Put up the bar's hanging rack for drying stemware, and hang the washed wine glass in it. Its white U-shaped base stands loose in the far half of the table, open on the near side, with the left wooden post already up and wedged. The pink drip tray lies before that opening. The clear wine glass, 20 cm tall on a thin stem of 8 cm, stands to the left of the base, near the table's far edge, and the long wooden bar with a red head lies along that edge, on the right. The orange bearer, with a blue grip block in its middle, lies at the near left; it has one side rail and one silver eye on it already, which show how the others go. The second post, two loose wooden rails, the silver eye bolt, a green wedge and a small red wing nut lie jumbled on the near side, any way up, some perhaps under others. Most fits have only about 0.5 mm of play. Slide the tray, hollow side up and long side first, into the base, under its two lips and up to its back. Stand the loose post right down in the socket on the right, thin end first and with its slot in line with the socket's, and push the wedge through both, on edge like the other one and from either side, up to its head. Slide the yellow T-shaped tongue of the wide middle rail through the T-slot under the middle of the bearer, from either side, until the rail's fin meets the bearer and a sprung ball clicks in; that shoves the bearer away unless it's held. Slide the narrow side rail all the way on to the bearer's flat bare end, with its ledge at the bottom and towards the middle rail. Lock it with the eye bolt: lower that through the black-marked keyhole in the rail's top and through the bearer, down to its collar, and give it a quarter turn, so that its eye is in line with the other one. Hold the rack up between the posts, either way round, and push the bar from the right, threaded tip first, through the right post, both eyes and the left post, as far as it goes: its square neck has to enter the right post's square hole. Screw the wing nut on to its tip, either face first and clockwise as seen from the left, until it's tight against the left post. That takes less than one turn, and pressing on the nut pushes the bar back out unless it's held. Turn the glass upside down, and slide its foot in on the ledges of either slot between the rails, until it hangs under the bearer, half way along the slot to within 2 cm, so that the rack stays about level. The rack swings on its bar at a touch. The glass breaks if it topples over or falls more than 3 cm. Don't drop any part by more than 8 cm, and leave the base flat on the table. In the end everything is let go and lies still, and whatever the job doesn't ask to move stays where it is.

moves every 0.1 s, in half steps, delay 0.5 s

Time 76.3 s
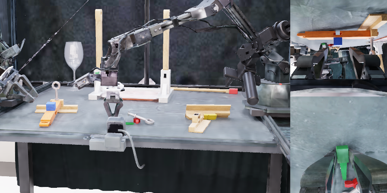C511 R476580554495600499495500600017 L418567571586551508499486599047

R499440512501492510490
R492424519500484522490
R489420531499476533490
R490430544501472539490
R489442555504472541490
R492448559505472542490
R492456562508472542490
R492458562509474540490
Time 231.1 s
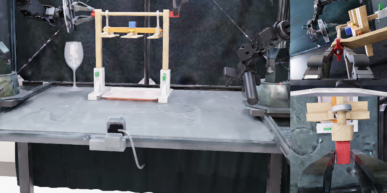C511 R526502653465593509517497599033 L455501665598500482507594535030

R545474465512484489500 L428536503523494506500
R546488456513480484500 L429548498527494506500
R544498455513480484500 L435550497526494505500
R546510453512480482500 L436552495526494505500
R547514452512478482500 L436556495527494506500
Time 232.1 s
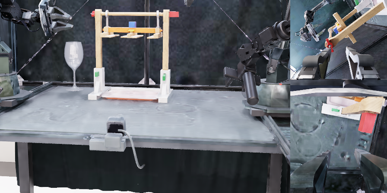C511 R539493638477596513492485599036 L429512667599510488500575566032

R531540461512478479495 L458570520524494504500
R524540463511480481500 L465566520521494504500
R509550475512480482500 L471568529519492503505
R499560487513478480500 L478570536522492503505
R493560496513480480500 L484566535521492502500
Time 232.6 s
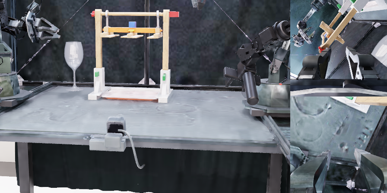C511 R545497626486597518473479594035 L417523669599516496494558581032

R485560504513480480500 L485564540522492503500
R476564515512480479500 L485564548527492503500
R474560517512480479500 L486558546524492504500
R473562518512480479500 L486560546524492504500
R472562520513478477500 L487562549527492503500
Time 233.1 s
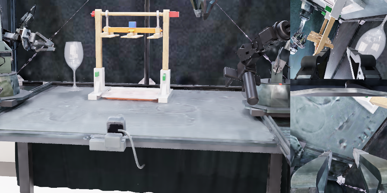C511 R546506619493597524454476585032 L412538676598519504489538592036

R473560518512480479500 L489558545524492504500
R472560520513480480495 L493560546524492504500
R471562522514478478495 L497562548527492503500
R475558519513478480500 L501556542525494502500
R472562520514476478500 L519544529513496502500
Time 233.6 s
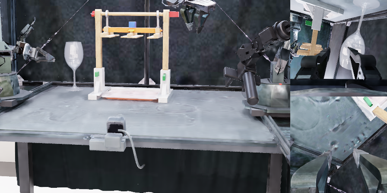C511 R540518620500595531437476574032 L410551687597521512484516598036

R468568522517474475500 L535534523506498499500
R478556519513480480500 L533522512
R477556520513478480500 L519510503
R470562523516474477500 L505502496
R477552520513480480500 L502500494
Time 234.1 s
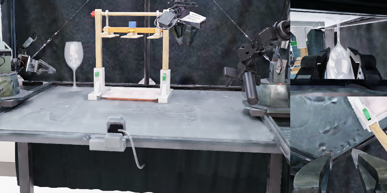C511 R532530622505592540423478560027 L409563698595521522478495598036

R477556520513478480500 L500500493
R473560523514476478500 L500500493
R479552520513480480500 L500500493
R483546522512480482495 L500500493
R484540523511482483495 L501500496
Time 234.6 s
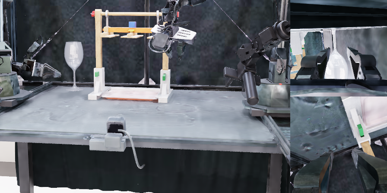C511 R524542624509587549411485543027 L413566700595520522478494597036

R484540523511482483500 L501500496
R487532520509486487500
R492520516507490490500
R496512521506494494500
R498506525505496496500
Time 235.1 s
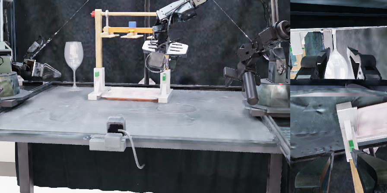C511 R518553626510581557404493528023 L413566700595520522479494598036

R500506529505496496500
R503506531503498495500
R505506535503500495500
R507506536505500496500
R503504531505500496500
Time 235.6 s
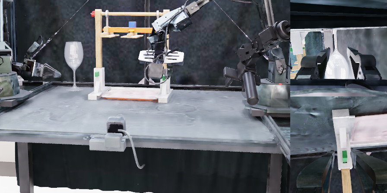C511 R516558628510579561402497520023 L413566699595520522479494598036

R506502523
R507498522
R510496521
R508496520
R508498520
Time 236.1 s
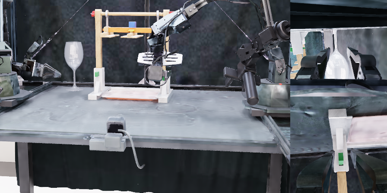C511 R515560630509578561401498517023 L413566699595520522479495598036

R507498514
R506498509
R502500504
hold
hold
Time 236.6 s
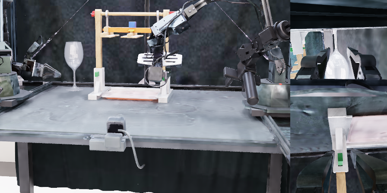C511 R515560632510578562402499517023 L413566699595520522479495598036

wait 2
R503500507500500500488 L523508501499500502500
R503500514500500500488 L548514501496500502500
R504500519502500501482 L565518503
R502500518502500501488 L568520500494502501500
R504502512 L549520499
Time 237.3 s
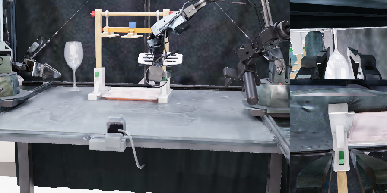C511 R516560633511577563402499518023 L413566699595520522479495598036

R506502509 L538516501
R504502508 L534516503
R504502508 L534514503
R504502508 L532514502
R504502505 L524512504
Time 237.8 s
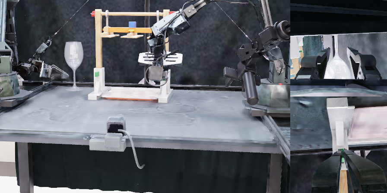C511 R516560637511577563402499518000 L423568700595521522478496598036

R506502509 L516510506
R507502512 L510508507
R508502513501502498500 L508506506
R508500513 L508506503
R508498513 L507504504
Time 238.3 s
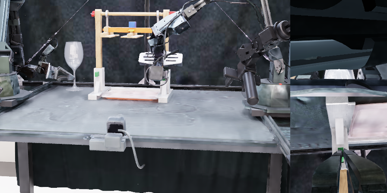C511 R516560639510577563402499518000 L428570700595522522477498597036

R509500511 L507504504
R508500510 L505504503
R508500510 L504502501
R508500510
R508500510
